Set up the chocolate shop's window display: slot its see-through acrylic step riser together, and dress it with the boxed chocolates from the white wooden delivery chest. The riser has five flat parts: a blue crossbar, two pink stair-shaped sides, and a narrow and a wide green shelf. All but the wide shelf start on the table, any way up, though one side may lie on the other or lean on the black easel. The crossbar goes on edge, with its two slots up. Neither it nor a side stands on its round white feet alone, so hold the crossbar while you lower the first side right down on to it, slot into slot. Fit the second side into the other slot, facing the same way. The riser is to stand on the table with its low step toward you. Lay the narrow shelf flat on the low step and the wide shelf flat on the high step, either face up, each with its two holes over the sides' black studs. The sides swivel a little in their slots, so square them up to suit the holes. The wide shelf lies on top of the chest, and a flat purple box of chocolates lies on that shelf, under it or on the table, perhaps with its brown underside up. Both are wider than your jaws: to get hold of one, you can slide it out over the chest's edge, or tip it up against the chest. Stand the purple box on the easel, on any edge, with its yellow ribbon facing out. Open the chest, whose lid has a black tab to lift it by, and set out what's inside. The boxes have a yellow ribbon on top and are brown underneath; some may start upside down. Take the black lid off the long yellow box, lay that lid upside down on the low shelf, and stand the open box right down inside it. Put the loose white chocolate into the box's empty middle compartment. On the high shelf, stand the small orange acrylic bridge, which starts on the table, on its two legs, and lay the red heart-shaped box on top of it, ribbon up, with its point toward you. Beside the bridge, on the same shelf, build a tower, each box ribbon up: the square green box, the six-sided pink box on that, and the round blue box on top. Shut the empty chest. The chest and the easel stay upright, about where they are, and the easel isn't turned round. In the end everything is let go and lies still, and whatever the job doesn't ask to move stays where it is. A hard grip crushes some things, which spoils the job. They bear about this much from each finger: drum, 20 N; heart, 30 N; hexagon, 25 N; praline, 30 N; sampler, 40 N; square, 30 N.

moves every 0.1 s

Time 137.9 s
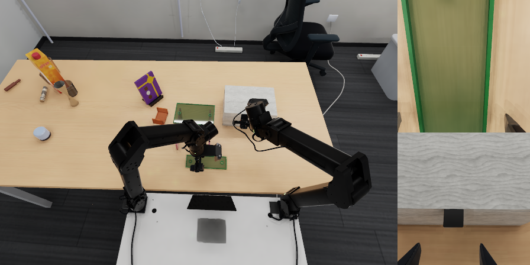C559 R554694383506570571600499492045 L497725348513599499493500400082

L503508500
L503509500
L503507500
L503504501
L502503501
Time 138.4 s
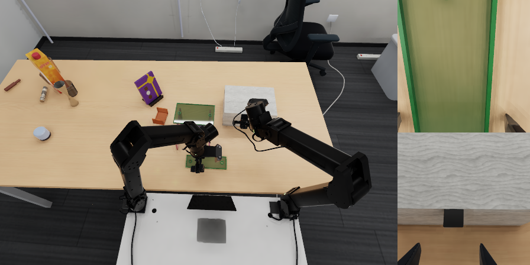C559 R554694383506570571600499492045 L497727348513599499493500400082

L502503500
L502502500
L502502500
L502502501
L503502501
L502502500
L502502500
L502502500
L502502500500500499460
L502502500500500499460
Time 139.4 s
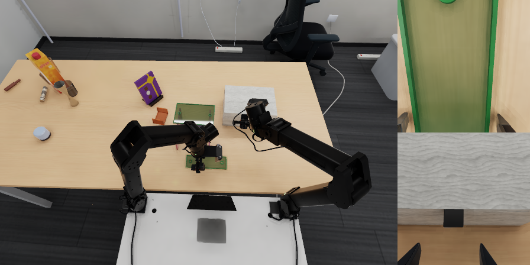C559 R554694383506570571600499492045 L498727348514599499494500400065

L501502500500500500460
L500502500500500501460
L500502500500500500460
L500502500500500500460
L500502500
L500502500
L500501500
L500499500
L496487500
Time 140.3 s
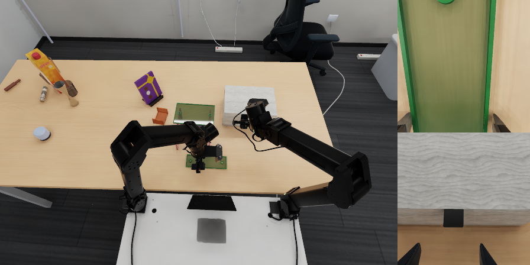C559 R554694383506570571600499492045 L498727348514599499494500400062

L493475499
L480462496
L471457495
L463460495
L462465496
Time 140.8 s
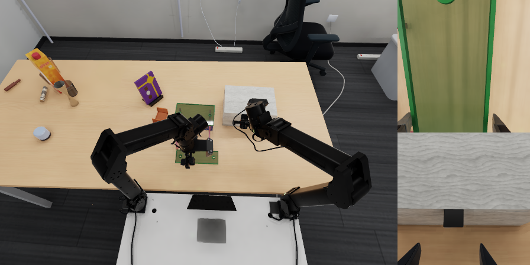C559 R554694383506570571600499492045 L486711347514599500495501400062

L469473503499502501490
L476478510499503500490
L484486518499503499490
L489490521499503499490
L499499523499503499490
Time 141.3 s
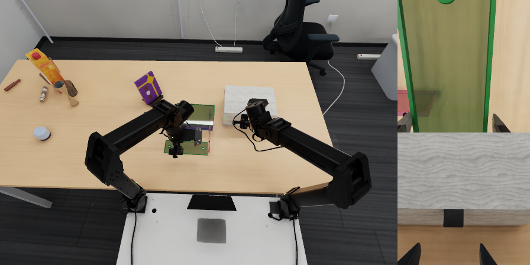C559 R554694383506570571600499492045 L476704356512599500494501400062

L505504522499503498490
L506502514499502498490
L508501513500502498490
L509502513
L508504513
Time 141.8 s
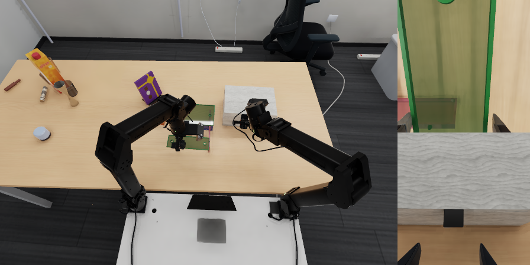C559 R554694383506570571600499492045 L479707363511599498492499400062

L507502510
L507501508
L507500507
L506500507
L506500506
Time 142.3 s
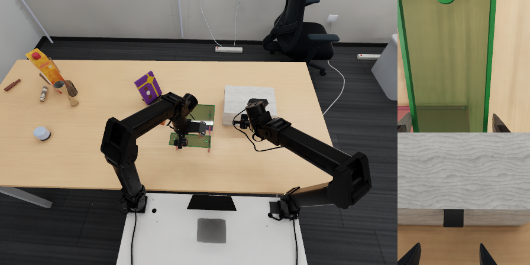C559 R554694383506570571600499492045 L481710367511599499492499400062

L506500506
L506499505
L505498503
L503497501
L503496500
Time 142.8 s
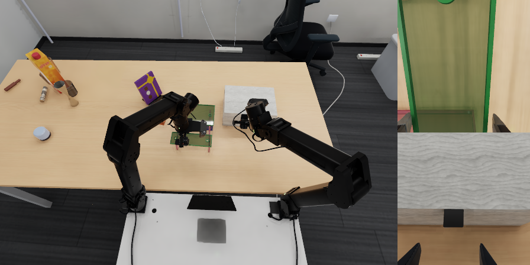C559 R554694383506570571600499492045 L481711368512599499492500400062

L503497500
L503497500
L503496500
L502497500
hold
hold
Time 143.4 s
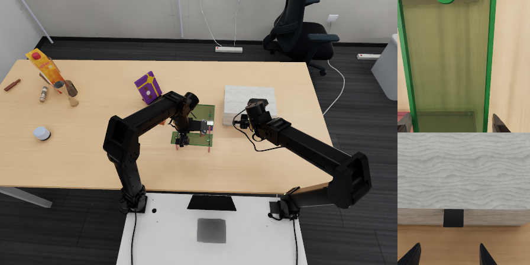C559 R554694383506570571600499492045 L482710368513599498491499400062

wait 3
L501501500
L502502501
L503503501501500499490
L504504502
L504506501
L503507500
L501510500
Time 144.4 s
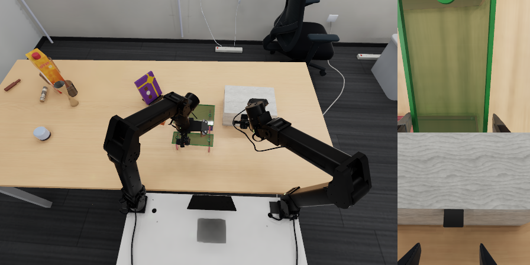C559 R554694383506570571600499492045 L483711369514599499491501400062

L501511500
L501508500
L501507500
L500509500
L500508500
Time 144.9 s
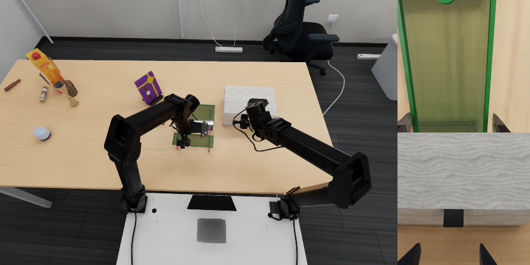C559 R554694383506570571600499492045 L484713369515599499491500400062

L500505501
L500500500
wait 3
R501505505 L500501500500500500514
R501510510 L500501500500500500508
R501515515 L500500499500500500506
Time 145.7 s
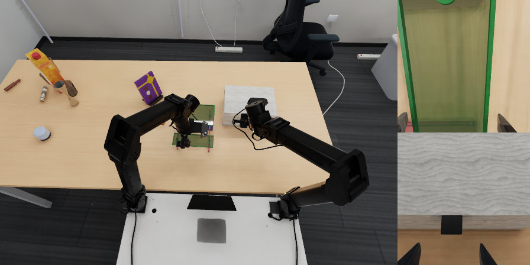C559 R554695385507570571600499491045 L484713369515599499491500400070

R500518517
R500517515 L498490498
R500514514 L496480498
R499508508 L491468498501497499500
R499504502 L487464498501494498500
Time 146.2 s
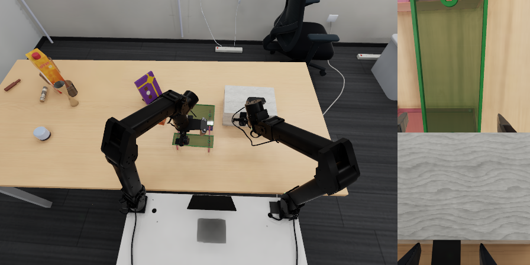C559 R555702391507570571600499491045 L482705368516599501493502400070

L490477497500495499500
R499502499 L489487497501491497500
R499502499 L485491497502486494500
R499502499 L482488500504482492500
L483489501505481491500
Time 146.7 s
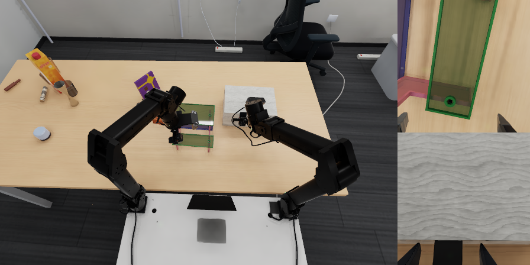C559 R555702391507570571600499491045 L475698367522597509513506401070

L484491501505481491500
L484490501505481492500
L484490502505481492500
L484490501505481491500
L483490501505481491500
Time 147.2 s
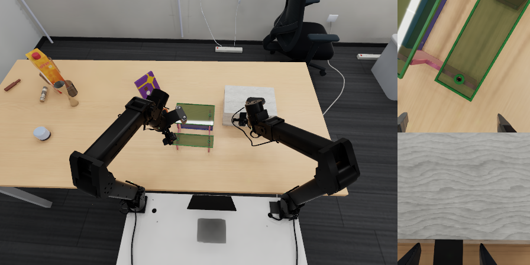C559 R555703391506570571600499492045 L467693367529593522540509409070

L483490502505481491500
L483490502505481491500
L483490502505481491500
L483490502505481492500
L483490502505480492500
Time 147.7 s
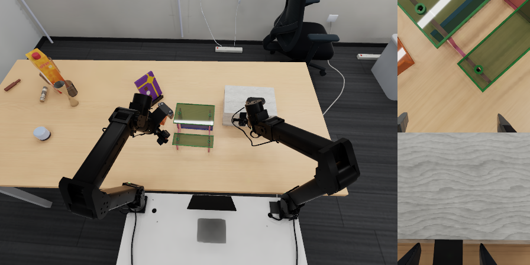C559 R555703391506570571600499492045 L458688367531586540570508429070

L482490503505480491500
L482491503505481492500
L489494503504488495500
L491495503503490496500
L490495503503490496500
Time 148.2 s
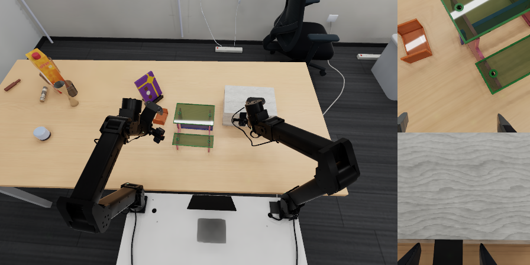C559 R555703391506570571600499492045 L452685366529581552585504447070

L489495503503490496500
L491495503503491496500
L495497503502494498500
L496497503502495498500
L493497503503494498500
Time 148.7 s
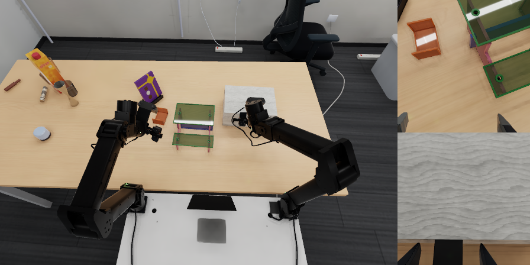C559 R555703391506570571600499492045 L449683366526578557590501457070

L491496503503493498500
L493496503503494498500
L496498503502496499500
L498499503
L498500504
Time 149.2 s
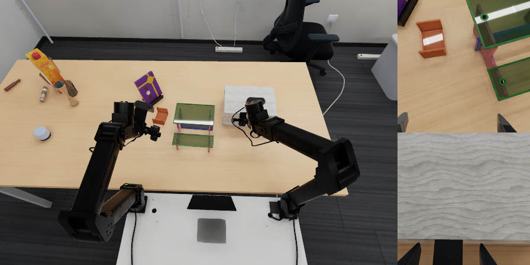C559 R555703391506570571600499492045 L447682366525576560593499462070

L497500504
L497500503
L498500502
hold
hold
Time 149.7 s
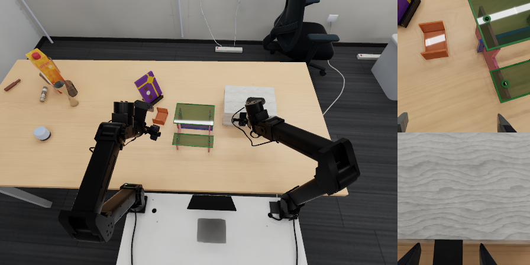C559 R555703391506570571600499492045 L447682367524576561593500463070

R500500500500501500495
R500500500500501500495
R500500500500501500490
R500500500500500500490
R501500500500501500490
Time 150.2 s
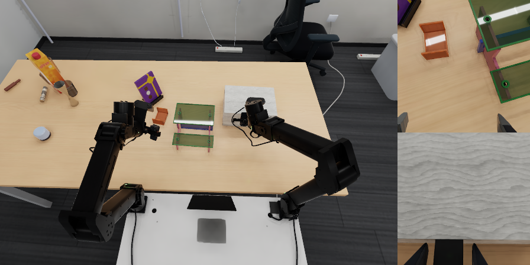C559 R555703391506570571600500492032 L447682367524576561593500463070

R501500500500501500490
R501500500500500500490
R500500500500500500490
R500500500500500500490
R501500500500500500495
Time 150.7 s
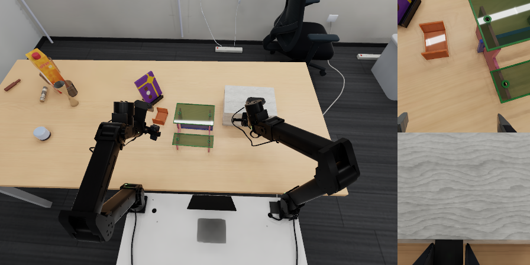C559 R555702391506570571600500491022 L447682367524576561593500463070

R501500500500500500495
R500500500500500500495
R500500500500500500505
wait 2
R500496500
R500492500501500500500
R501483501503500500500
R501473502505500499500
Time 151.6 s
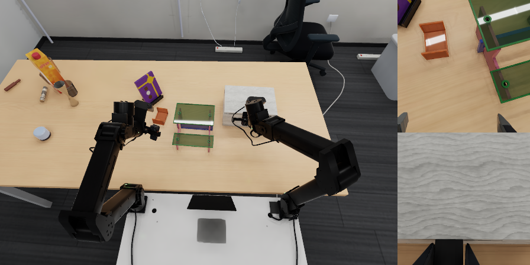C559 R555700391506570571600500491022 L447682367524576561593500463070

R501467504506500499500
R501465506506501499500
R501465508507501499500
R501464510508501499500
R502463513508500499500
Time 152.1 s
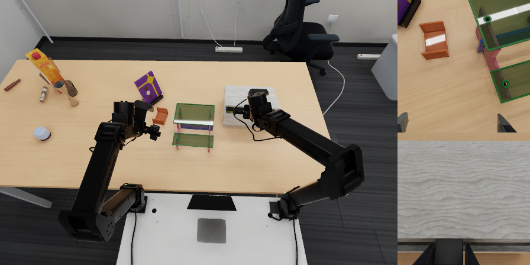C559 R555689394507566575600499492022 L447682367524576561593500463070

R502462515509500500500
R501462517509500500500
R501463519509501500500
R501465521509501500500
R501468522508500500500
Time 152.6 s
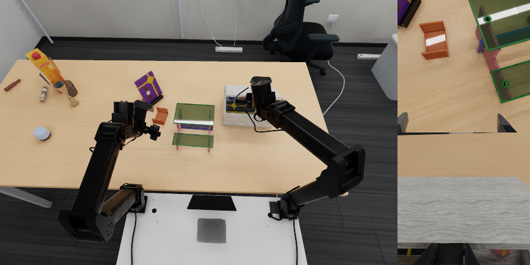C559 R555676400507560580600499491022 L447682367524576561593500463070

R501468524509500500500
R501470525509500500500
R501472526509500500500
R502474527508500500500
R502476528508500500500
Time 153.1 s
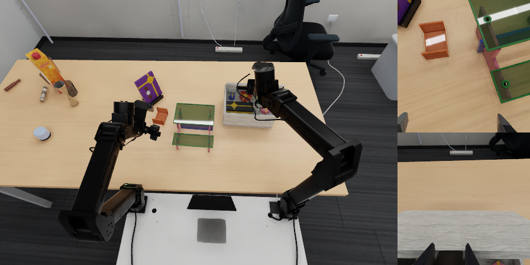C559 R556666411508552585600499491022 L447682367524576561593500463070

R501479528508500500500
R501481528507500500500
R502483529507500501500
R502485529507500501500
R501487529506500500500
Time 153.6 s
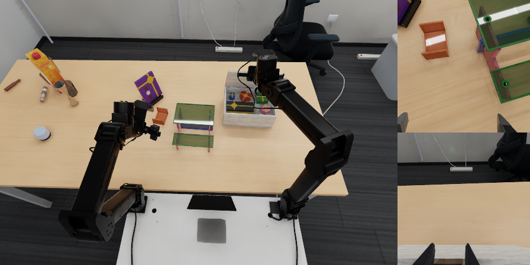C559 R557659423508544589600499491022 L447682367524576561593500463070

R501489529506500500500
R502491529506500500500
R502493529505499500500
R501495530504499500500
R502497530503500501500
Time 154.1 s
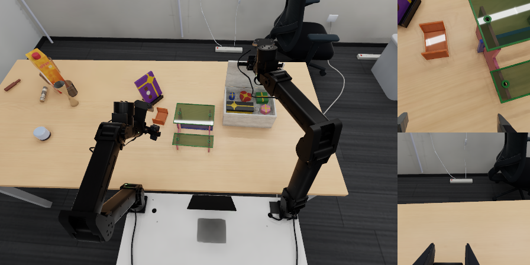C559 R558656437508538592600499491022 L447682367524576561593500463070

R502499529
R501501528
R502503527
R502505526
R502506524
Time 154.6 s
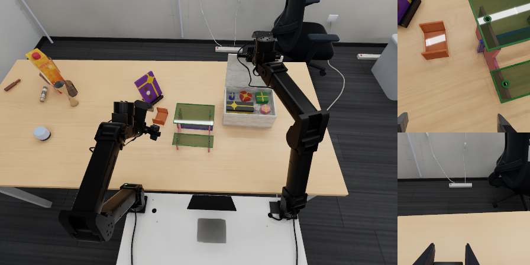C559 R559657450509537592600499491022 L447682367524576561593500463070

R501505516
R501505512
R501505512
R501505512
R501504509
